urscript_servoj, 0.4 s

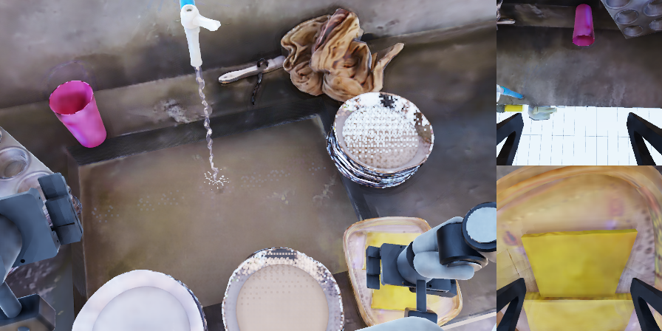R joints -78 87 -118 -129 -57 -15 -43, 160 -231 155, 1 0 -100, 35 94 0, 89. L joints 44 73 122 -139 18 -68 -82, 275 258 495, 79 0 -62, -3 100 -3, 89. Camera 22 70 906, 49 -12 -86, -24 -97 0
servoj([-1.3629, 1.5153, -2.0527, -2.2593, -0.9883, -0.2557, -0.7444]) # right
rq_move(2) # right
servoj([0.7629, 1.2714, 2.1350, -2.4183, 0.3134, -1.1801, -1.4240]) # left
rq_move(2) # left

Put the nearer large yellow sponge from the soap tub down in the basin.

servoj([-1.3112, 1.4697, -2.0624, -2.2300, -1.0094, -0.2082, -0.7155]) # right
rq_move(17) # right
rq_move(0) # left
